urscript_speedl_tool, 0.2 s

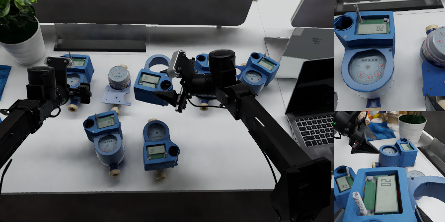R 9 638 453, -91 32 25, 26 -1 97, 69. L -265 721 493, 8 65 76, 100 0 -10, 87. Camera 871, 4 87 50, 100 -4 0

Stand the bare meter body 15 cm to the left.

speedl(in_tool([-0.012, 0.027, 0.138, 0.08, 0.04, -0.07]), a=5) # right
rq_move(116) # right
speedl(in_tool([-0.004, -0.026, -0.019, 0.00, 0.00, 0.00]), a=5) # left
rq_move(0) # left
